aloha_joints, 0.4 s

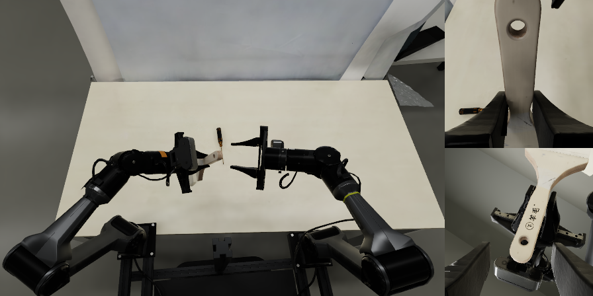R joints 13 65 -39 89 63 41, 181 -24 328, 14 97 -22, -87 1 -50, 53. L joints -30 57 -45 -45 45 81, 185 65 273, 33 -75 -58, -94 -21 -27, 22. Camera -119 13 953, 46 0 -89, 4 -100 2
[-0.528, 1.003, -0.777, -0.793, 0.785, 1.407, 0.23, 0.231, 1.129, -0.673, 1.547, 1.104, 0.720, 0.53]

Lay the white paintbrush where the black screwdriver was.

[-0.476, 1.094, -0.801, -0.579, 0.817, 1.054, 0.00, 0.145, 1.131, -0.663, 1.520, 1.118, 0.732, 0.54]
